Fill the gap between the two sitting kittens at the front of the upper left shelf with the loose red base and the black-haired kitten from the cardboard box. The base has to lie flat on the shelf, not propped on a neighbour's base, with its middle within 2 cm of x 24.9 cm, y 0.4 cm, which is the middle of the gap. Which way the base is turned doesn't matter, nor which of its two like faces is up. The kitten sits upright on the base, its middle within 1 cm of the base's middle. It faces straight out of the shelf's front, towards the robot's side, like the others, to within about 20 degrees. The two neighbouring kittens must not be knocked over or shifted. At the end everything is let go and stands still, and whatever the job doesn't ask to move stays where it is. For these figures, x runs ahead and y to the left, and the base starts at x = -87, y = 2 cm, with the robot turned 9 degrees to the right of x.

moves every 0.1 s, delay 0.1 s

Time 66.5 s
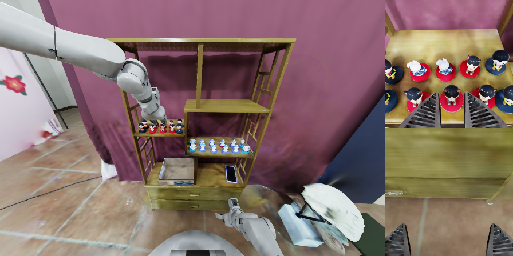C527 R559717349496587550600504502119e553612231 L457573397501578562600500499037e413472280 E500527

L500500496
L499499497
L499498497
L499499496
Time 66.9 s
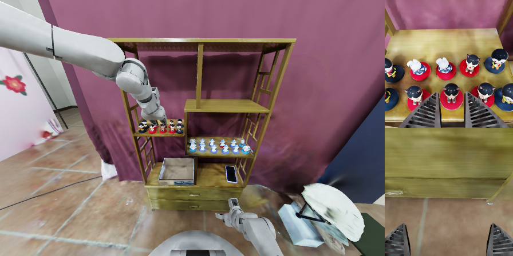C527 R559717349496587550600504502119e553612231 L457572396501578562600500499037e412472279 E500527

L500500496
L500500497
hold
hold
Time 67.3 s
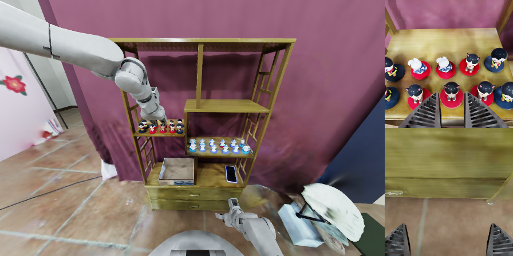C527 R559717349496587550600504502119e553612231 L457572395501578562600500499037e412472278 E500527

hold
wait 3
L500494489e498496490
L499484463e493488466
L500476444e489484447
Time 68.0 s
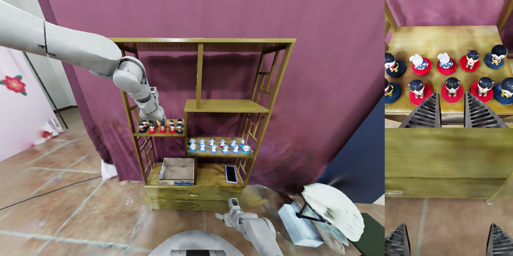C527 R559717349496587550600504502119e553612231 L456572391501579561600500499037e411470275 E500527

L503476453e490488451
L503483479e495494474
L502492496
L500497501
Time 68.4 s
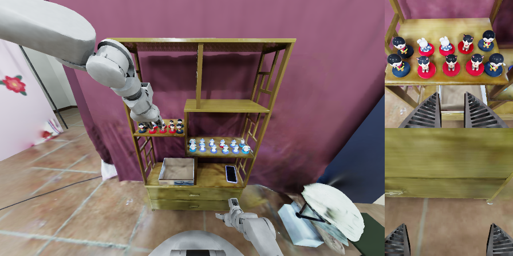C527 R559717349496587550600504502119e553612231 L457566376501579562600500499037e408467261 E500527

hold
hold
hold
hold
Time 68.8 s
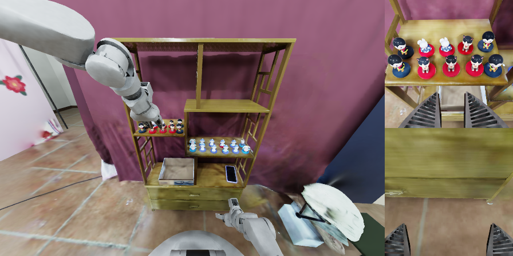C527 R559717349496587550600504502119e553612231 L457566376501579562600500499037e408466261 E500527

hold
hold
hold
hold
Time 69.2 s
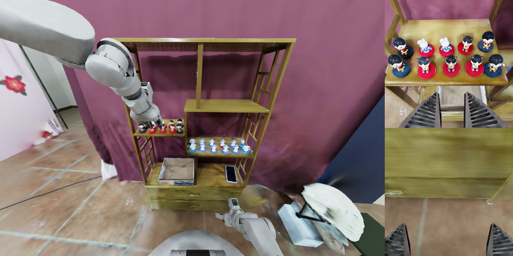C527 R559717349496587550600504502119e553612231 L457566376501579562600500499037e408466261 E500527

hold
hold
hold
hold
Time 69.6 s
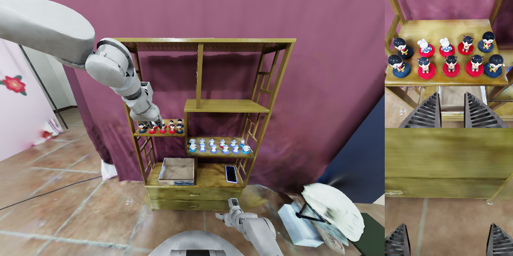C527 R559717349496587550600504502119e553612231 L457566376501579562600500499037e408466261 E500527

done
